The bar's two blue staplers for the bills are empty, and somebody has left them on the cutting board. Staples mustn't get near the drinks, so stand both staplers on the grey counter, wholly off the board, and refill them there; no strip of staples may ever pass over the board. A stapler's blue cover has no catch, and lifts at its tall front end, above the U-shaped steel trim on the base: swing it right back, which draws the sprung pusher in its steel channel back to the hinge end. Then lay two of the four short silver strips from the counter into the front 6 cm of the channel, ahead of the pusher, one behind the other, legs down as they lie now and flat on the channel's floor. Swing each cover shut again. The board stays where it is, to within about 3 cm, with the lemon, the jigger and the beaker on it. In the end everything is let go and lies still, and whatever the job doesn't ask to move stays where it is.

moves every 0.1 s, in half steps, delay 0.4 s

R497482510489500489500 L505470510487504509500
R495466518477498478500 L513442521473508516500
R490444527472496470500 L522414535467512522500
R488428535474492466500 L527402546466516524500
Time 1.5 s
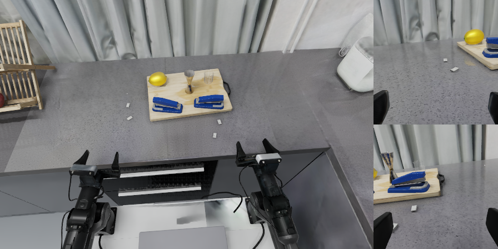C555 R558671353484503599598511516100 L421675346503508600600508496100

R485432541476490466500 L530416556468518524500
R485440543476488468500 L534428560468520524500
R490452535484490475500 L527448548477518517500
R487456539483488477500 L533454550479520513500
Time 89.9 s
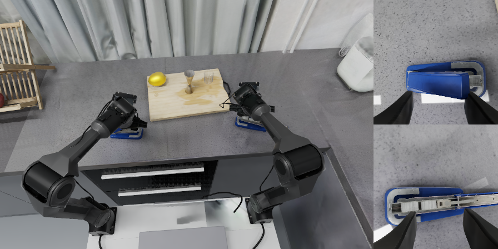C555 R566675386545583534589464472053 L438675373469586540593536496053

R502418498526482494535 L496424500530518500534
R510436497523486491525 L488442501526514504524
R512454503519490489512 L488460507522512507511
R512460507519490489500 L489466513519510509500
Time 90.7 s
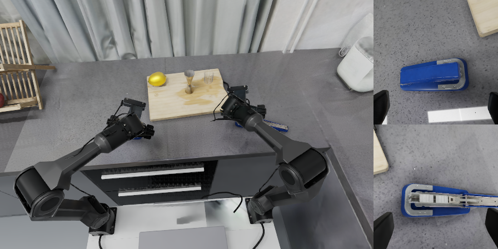C555 R559669383542578547591464477098 L444669368474582552593535492099

R513464523517494489500 L492470528519506511500
R512466527517494487500 L492470532519506511500
R512466529517494487500 L492470532519506511500
R514466529517494487500 L492470532519506511500
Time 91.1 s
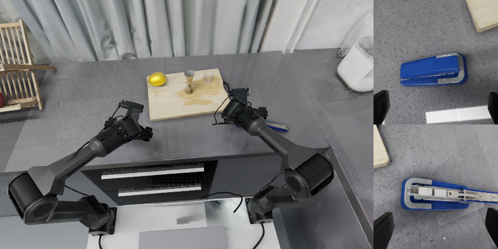C555 R558668380540578548591466478098 L444668365477582553594533490099

R514466529517494487500 L492470534519506511500
R512466527517494487500 L492472532519506511500
R511470523515494489500 L494474530517504509500
R507476518512496493500 L496480524514504507500
R505484514508496495500 L499484518510502505500
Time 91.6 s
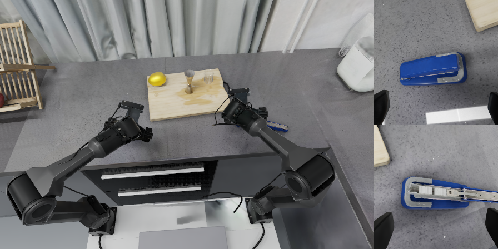C555 R559668381541577549591465479098 L444668365476581553594534490099

R501492510504498498500 L501490512508502503500
R500496506 L503494508
R498498504 L504498506
hold
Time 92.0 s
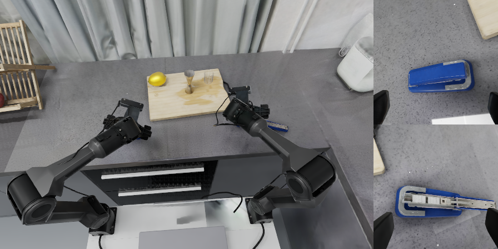C555 R560665383543573553590462478098 L442666368473577558592538491099

hold
hold
hold
hold
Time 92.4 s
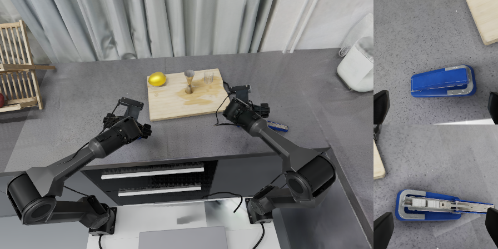C555 R560664383543572554590462478098 L443665369474576560592539491099

R524512498495502514493
R546524495492504528493
R563532490490504537488
R565538486489504543491
R561540488493502546487
R557540490497500548491
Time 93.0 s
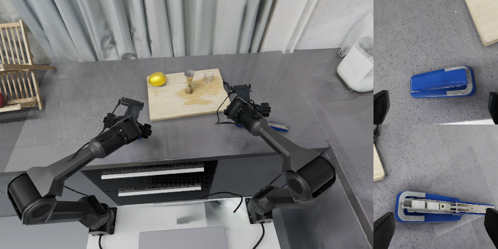C555 R564665384540575553592468477093 L443665369474576560592539491099

R552536495503500550487
R548532499507500551491
R548528505515500553487
R548528509519502553491
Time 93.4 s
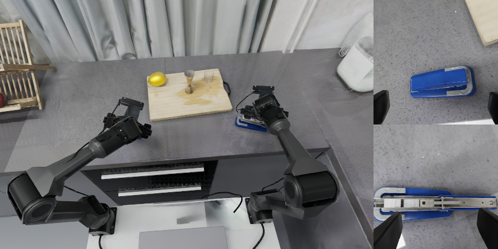C555 R577671381524586545596487474077 L443665369474576560592539491099

R549528515523502554487
R549526515525504554491
R545524515527506552487
R537516516527506546491
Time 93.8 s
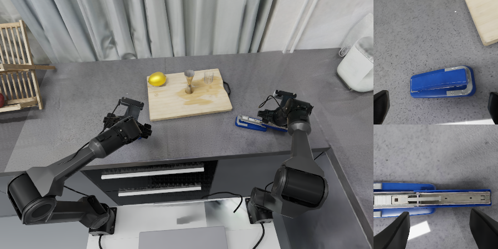C555 R589676378503589545596510473060 L443665369474576560592539491099

R527506520525506540500
R517500521526508534490
R513490523526508530490
R508484525526510526495
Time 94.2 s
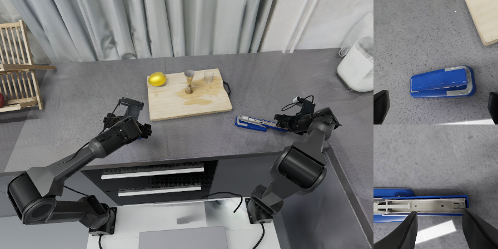C555 R600683377485585550591532473044 L443665369474576560592539491099

R504482524525508524500
R502480526525508524500
R500480526523508524500
R500478526523510522500
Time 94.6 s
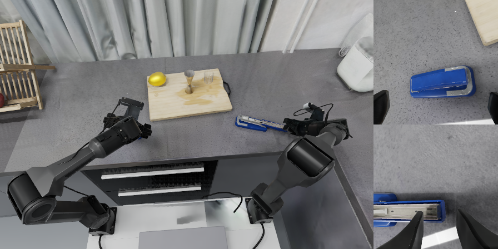C555 R606687376478581555587542473035 L443665369474576560592539491099

R500474526525510522500
R496472526523508520500
R490470527521506519500
R486468527519506517500
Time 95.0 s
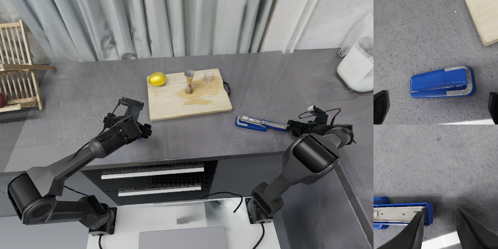C555 R609689376476578557585546473035 L443665369474576560592539491099

R484468527519506517500
R484468527519508517500
R484468527519508515500
R488470525517506513500
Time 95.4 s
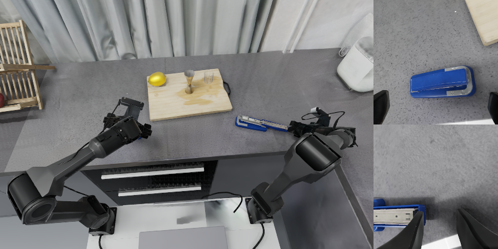C555 R610689376475577559584548473035 L443665369474576560592539491099

R491476521515506511500
R493482516511506509500
R497488512508504507500
R498494506504502504500
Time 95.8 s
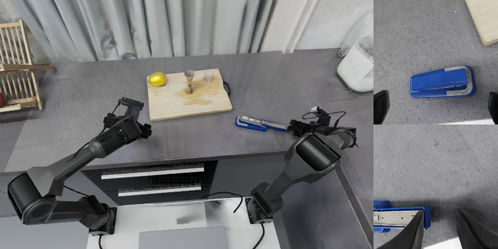C555 R609688377473574561582551474035 L443665369474576560592539491099

R498498502
hold
hold
hold
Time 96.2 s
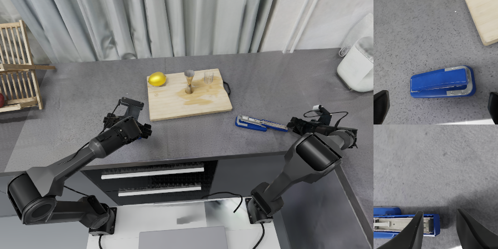C555 R609686379472570565580555475035 L443665369474576560592539491099

R492510497498496504500
R486518497495490510500
R480520499495492510500
R478516501496494506500
R484510501
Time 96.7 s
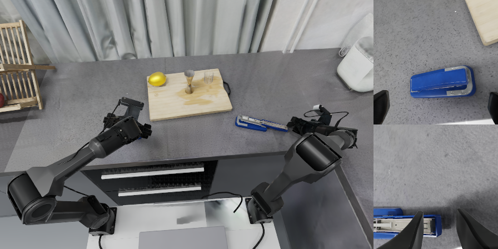C555 R609685379471570565579556475035 L443665369474576560592539491099

R482508503
R482506505
R484504505
R486500507
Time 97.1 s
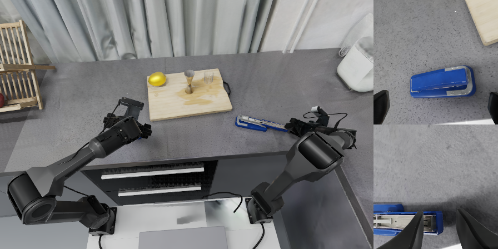C555 R606688379466569563577559477035 L443665369474576560592539491099

R484498507
R486498505
R492498503
R496498504
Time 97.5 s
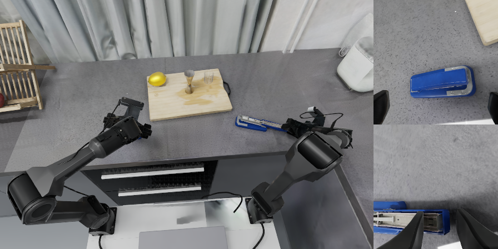C555 R603689379465570563577559477035 L443665369474576560592539491099

hold
hold
hold
hold
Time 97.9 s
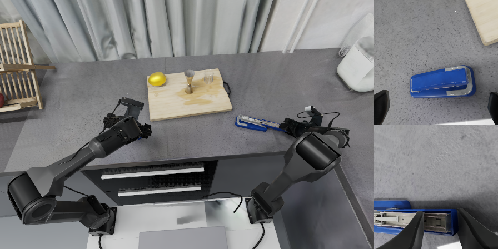C555 R602689380465570562577559477035 L443665369474576560592539491099

hold
hold
R496502500494496502500
R494506502490492503500
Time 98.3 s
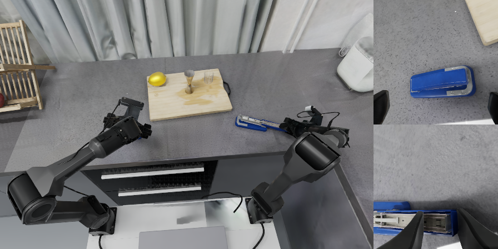C555 R602689380466570563577559477035 L443665369474576560592539491099

R496500502492494501500
R496494500496496502500
R496488500500498500500
R496482500502498500500
R496470502506500498500
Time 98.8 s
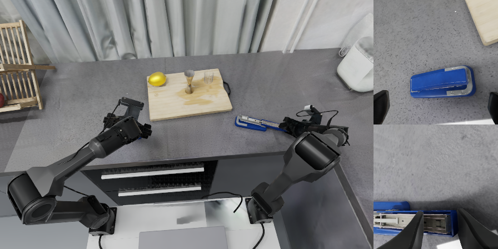C555 R601689380465572560578558476035 L443665369474576560592539491099

R494464502508502499500
R494458502510504497500
R492456501510504499500
R490456501510506501500
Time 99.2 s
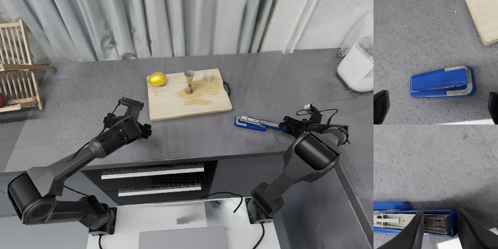C555 R601687380465572561577558475035 L443665369474576560592539491099

R488456501510508501500
R484452505508506501500
R480450507506504500500
R471454510492498493500
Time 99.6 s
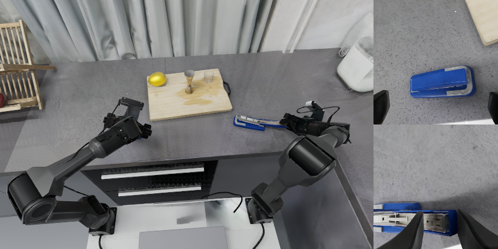C555 R600680381469569565579557477035 L443665369474576560592539491099

R467458514481492487500
R467468514471490476500
R471478514468490470500
R475482514475496460500
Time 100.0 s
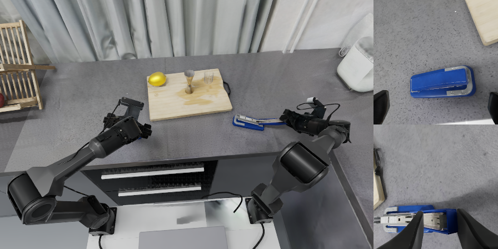C555 R596673381471568568579557476035 L443665369474576560592539491099

R477482517481502455500
R479480521489504449500
R484476527494506443500
R480472535499506448500
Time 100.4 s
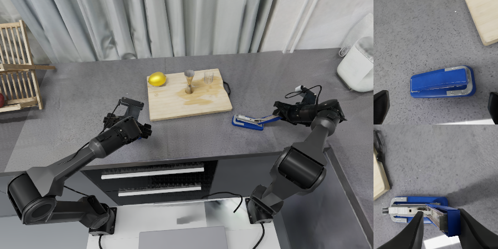C555 R587669383475582551587542475035 L443665369474576560592539491099

R473470542503508454500
R469474548505506454500
R467482548503504450500
R481492545506502444506
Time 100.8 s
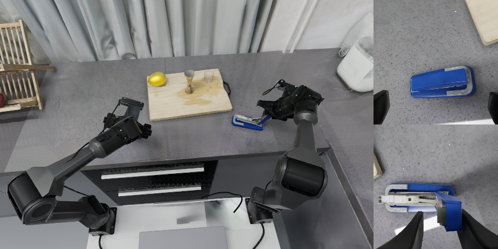C555 R578668382494592540595517474035 L443665369474576560592539491099

R493492544510500441506
R497496546516498439511
R495500546522494439508
R489516547524490439510
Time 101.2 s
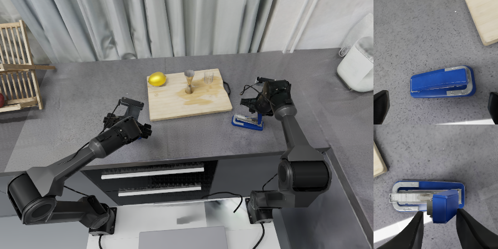C555 R567667385514593534596496474037 L443665369474576560592539491099

R483526547526486440507
R477502551525484454505
R470470554526482470500
R482438531525480484522
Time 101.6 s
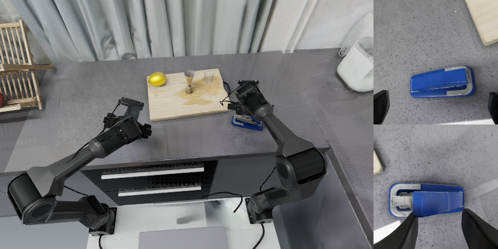C555 R562671386537585537592471475050 L443665369474576560592539491099

R493420510527478492522
R506426500524482494534
R512444501519486489525
R514464507515488487512
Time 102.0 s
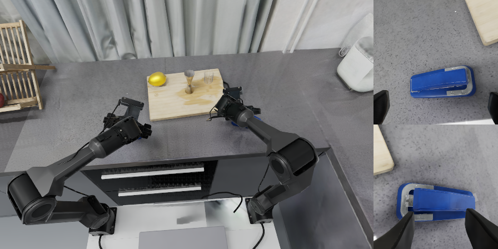C555 R555675387545578544590461479065 L443665369474576560592539491099

R513470511515490487500
R513470513515490487500
R511470515515490489500
R511470517515490487500
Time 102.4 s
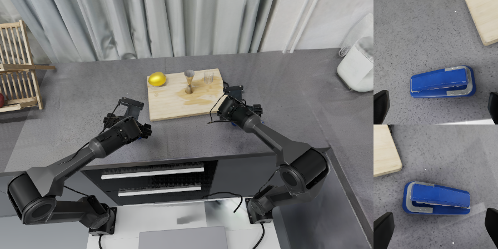C555 R554668383539577550592466481099 L443665369474576560592539491099

R513472521515490487500
R512474527515492485500
R512474531515492485500
R512474531515492485500
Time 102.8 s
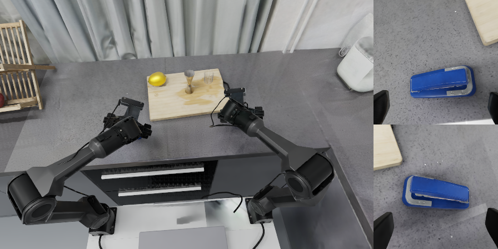C555 R554667380537578551593467482099 L443665369474576560592539491099

R512474533515492485500
R512474533515492485500
R512474529513494485500
R510478527511494487500
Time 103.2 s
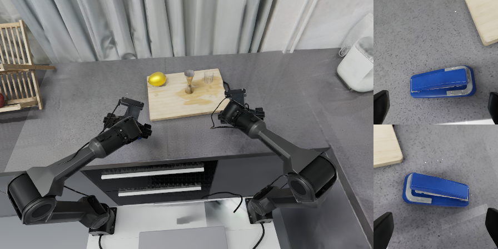C555 R554667379537578551593468482099 L443665369474576560592539491099

R507484522509496491500
R503488516507496492500
R501492510504498496500
R502494506
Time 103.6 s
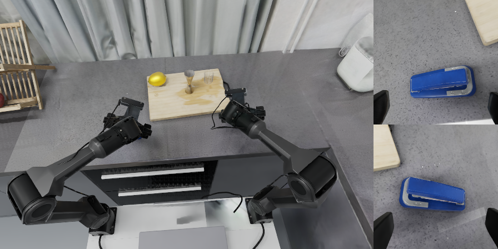C555 R556665381539575554592465483099 L443665369474576560592539491099

hold
hold
hold
hold
